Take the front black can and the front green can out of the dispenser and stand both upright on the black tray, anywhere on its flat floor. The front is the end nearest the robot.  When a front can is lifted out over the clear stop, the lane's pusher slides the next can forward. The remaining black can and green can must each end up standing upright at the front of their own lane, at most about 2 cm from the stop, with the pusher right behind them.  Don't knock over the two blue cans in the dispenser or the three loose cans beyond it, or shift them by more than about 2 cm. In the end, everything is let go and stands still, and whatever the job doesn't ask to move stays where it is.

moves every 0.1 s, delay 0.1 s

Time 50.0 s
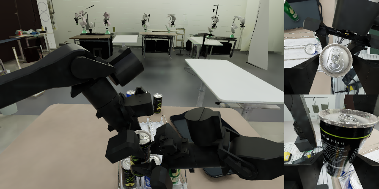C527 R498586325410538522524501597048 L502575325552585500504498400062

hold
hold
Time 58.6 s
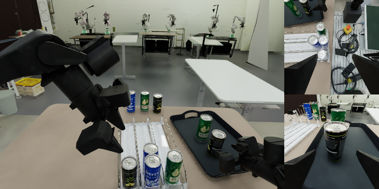C527 R583619367467537587594501535086 L490570325552585500504498400075

hold
hold
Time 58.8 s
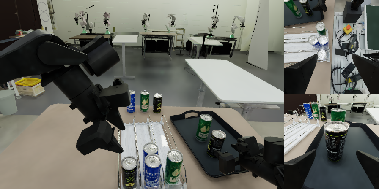C527 R583619367467537587594501535086 L490570325552585500504498400075

hold
hold
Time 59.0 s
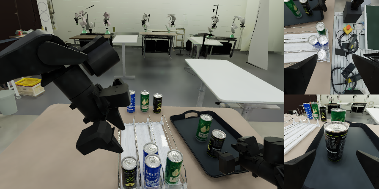C527 R583619367467537587594501535086 L490570325552585500504498400075

hold
hold
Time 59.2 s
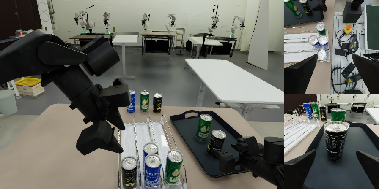C527 R583619367467537587594501535086 L490570325552585500504498400075

hold
hold
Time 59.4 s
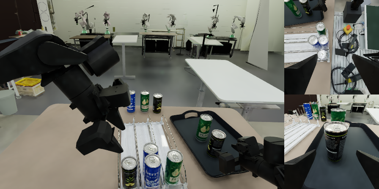C527 R583619367467537587594501535086 L490570325552585500504498400075

hold
hold
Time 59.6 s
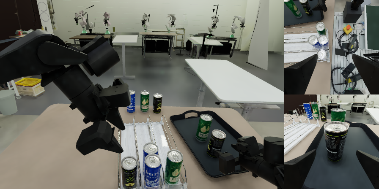C527 R583619367467537587594501535086 L490570325552585500504498400075

hold
hold
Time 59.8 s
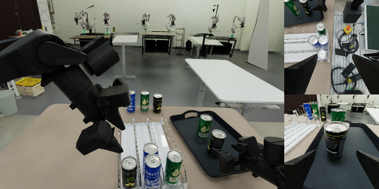C527 R583619367467537587594501535086 L490570325552585500504498400075

done
